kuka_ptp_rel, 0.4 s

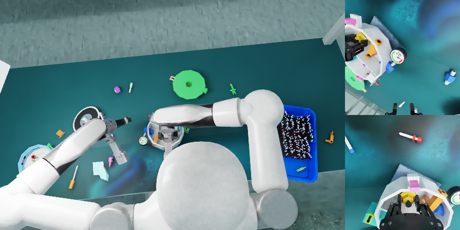R joints 100 2 -118 -87 8 -7 63, 341 55 98, 1 0 -100, 3 100 0, 30. L joints -110 74 126 -115 31 -19 -38, 418 242 155, 40 -29 -87, -21 90 -39, 29. Camera 8 51 1260, 36 -2 -93, -9 -100 -1

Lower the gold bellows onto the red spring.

R: PTP_REL {A1 2.27, A2 0.94, A3 1.65, A4 -1.23, A5 1.75, A6 -0.31, A7 1.87}
R: GRIP(30.7)
